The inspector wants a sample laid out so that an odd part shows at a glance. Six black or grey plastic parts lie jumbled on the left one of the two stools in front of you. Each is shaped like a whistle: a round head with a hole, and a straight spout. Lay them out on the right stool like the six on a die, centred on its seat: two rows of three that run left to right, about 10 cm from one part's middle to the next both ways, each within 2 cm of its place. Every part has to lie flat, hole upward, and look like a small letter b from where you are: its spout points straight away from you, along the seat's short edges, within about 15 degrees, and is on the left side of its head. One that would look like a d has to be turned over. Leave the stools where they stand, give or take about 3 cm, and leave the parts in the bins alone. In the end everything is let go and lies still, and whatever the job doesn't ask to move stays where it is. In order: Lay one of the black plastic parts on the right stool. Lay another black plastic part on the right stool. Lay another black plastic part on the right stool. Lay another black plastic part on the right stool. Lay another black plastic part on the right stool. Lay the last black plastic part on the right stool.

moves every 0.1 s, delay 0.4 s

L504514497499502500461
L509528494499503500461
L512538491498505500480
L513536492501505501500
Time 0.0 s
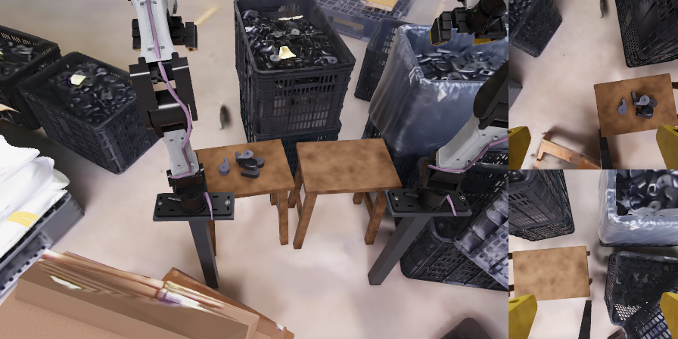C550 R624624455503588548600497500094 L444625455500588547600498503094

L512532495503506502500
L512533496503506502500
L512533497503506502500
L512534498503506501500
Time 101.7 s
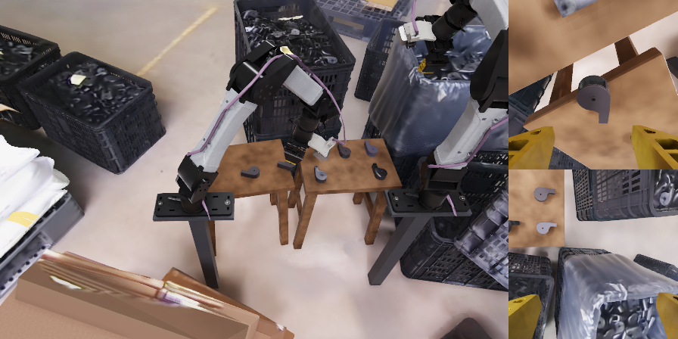C550 R611641470477590537487460591088 L532717446485599505461499408058

L495525501
L496523501
L495523500
L495520499
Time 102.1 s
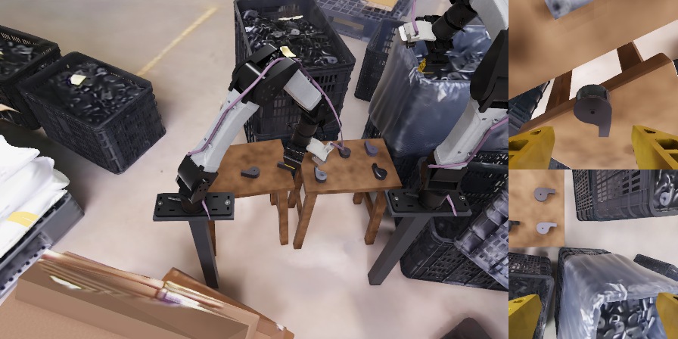C550 R611641470477590537487460591088 L531722446485599505462499408058

L494520499
L494520499
L493522499
L493520499
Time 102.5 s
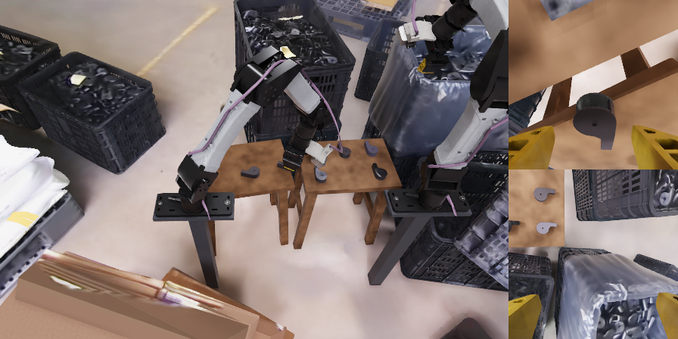C550 R611641470477590537487460591088 L531725447486599506462500407058

L494517498
L495514498
L495513498
L495512498
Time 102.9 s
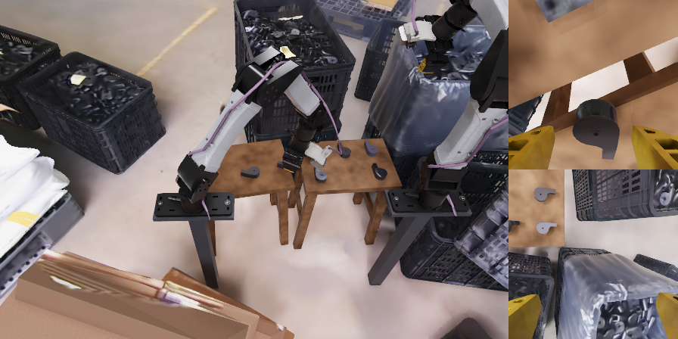C550 R611641470477590537487460591088 L531728447486599506462500407058

L495513497
L495511498
L497506499
L499502500
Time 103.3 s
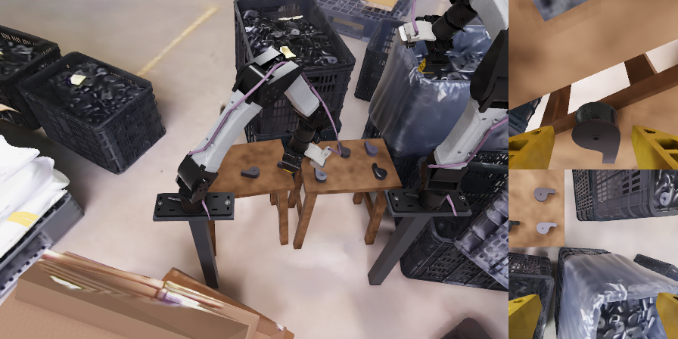C550 R611641470477590537487460591088 L531728448486599506462500407058

hold
hold
hold
L499500500500500500471
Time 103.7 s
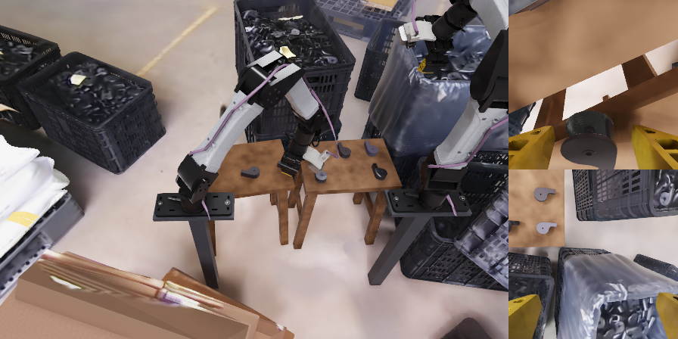C550 R611641470477590537487460591088 L529732447484599504461498408058

L499500500500500500471
L499500500500500500485
L500499500500500499494
L501499500500500499494
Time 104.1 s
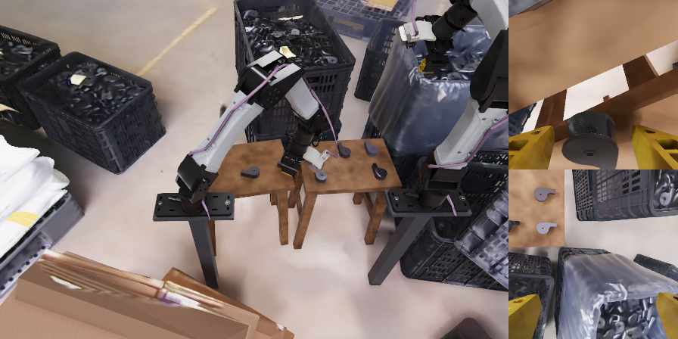C550 R611641470477590537487460591088 L529732447484599505461498408051

L501499500500500499494
L500488501500500500504
L500476500
L500458500
L500440501
L502448502
L502464501
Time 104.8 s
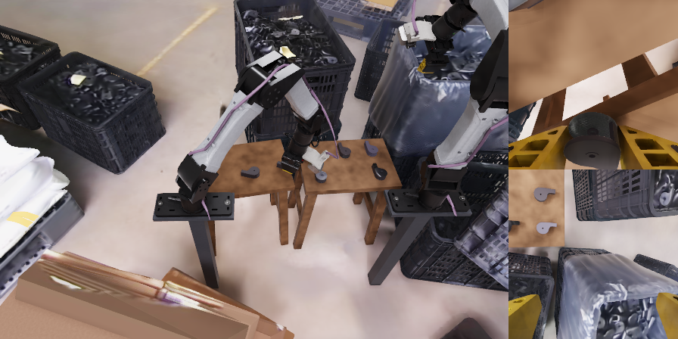C550 R611641470477590537487460591088 L529732447484599504461498408036

L501482500
L500490499
L501490500
L502490501
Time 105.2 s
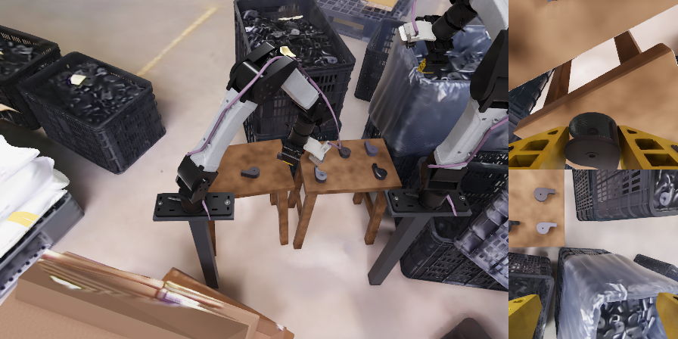C550 R611641470477590537487460591088 L529720447485599505461499408036

L504490502
L505491503
L504492503
L503495502
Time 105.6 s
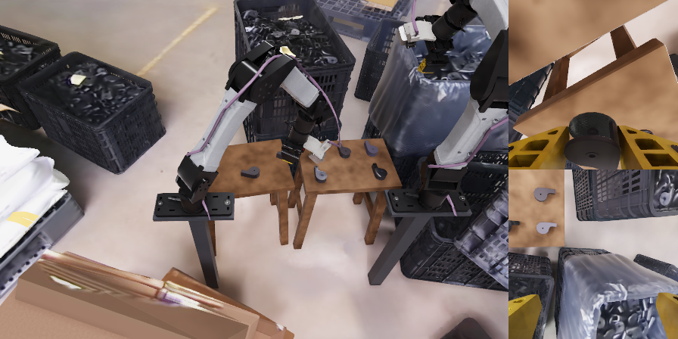C550 R611641470477590537487460591088 L528719446483599504461497408036

L501498500
hold
hold
hold
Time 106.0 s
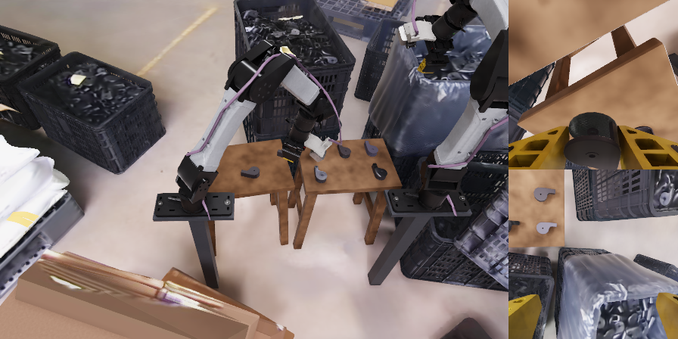C550 R611641470477590537487460591088 L529717447484599504461497408036

L514500497500508500500
L527500494500516499500
L538500492500522499500
L540505488499526501500
L535512486498527504500
L531516486497527506500
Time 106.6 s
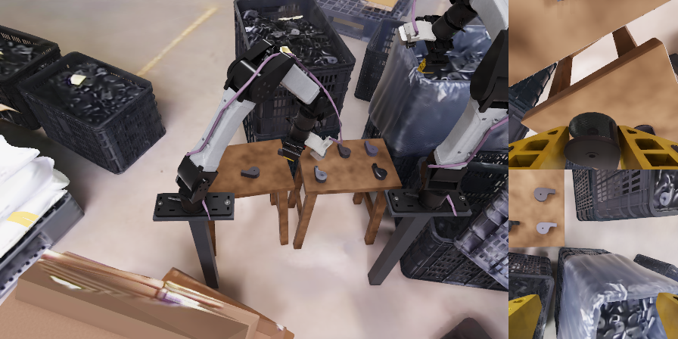C550 R611641470477590537487460591088 L531715447485599505459499409036

L530516487497528506500
L531514487498528505500
L531514487498528505500
L531515487498528505500
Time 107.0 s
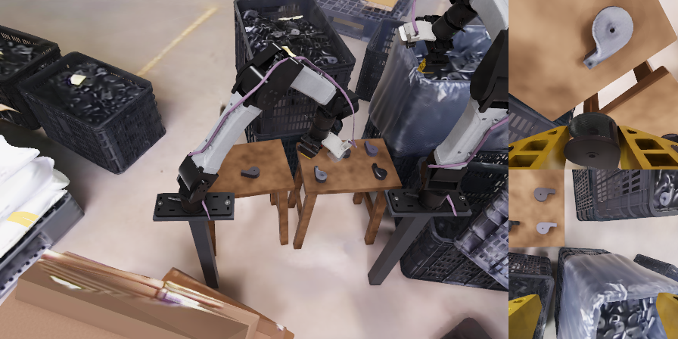C550 R611641470477590537487460591088 L547712445492599511438503422036

L532516487498529506500
L531517486498529506500
L530520486499529506500
L529523486499529506500
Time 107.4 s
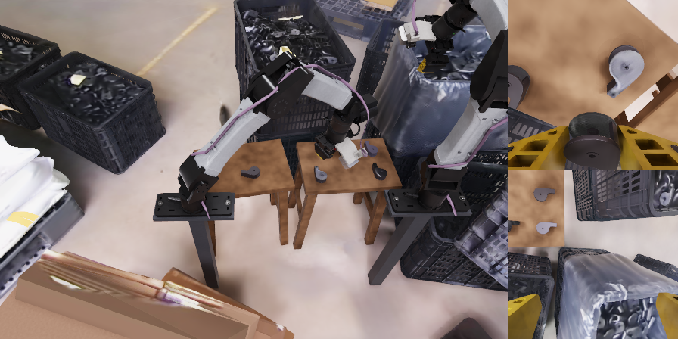C550 R611641470477590537487460591088 L560711442495599514419504442036

L523533488499528507500
L515540490498526507500
L506541492498521507500
L499540493498515506500
